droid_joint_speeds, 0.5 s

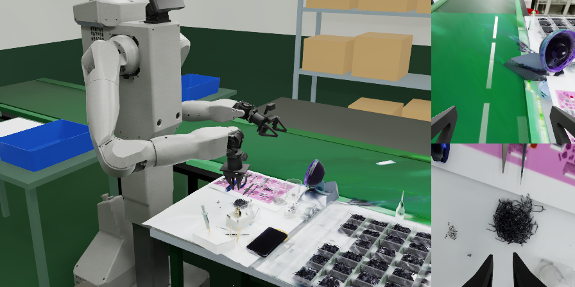R joints -41 -33 68 102 30 -46 81, 470 -2 79, -1 14 -99, 97 25 2, 19. L joints -32 14 26 -123 19 27 15, 428 439 173, 94 0 -35, 0 -100 -2, 89. Camera 1367 -1445 880, -53 77 -34, 82 57 0

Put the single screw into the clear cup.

[0.15, -0.14, -0.05, 0.13, 0.05, 0.07, -0.03, 0.79, 0.00, 0.00, 0.00, 0.00, 0.00, 0.00, 0.00, 0.01]
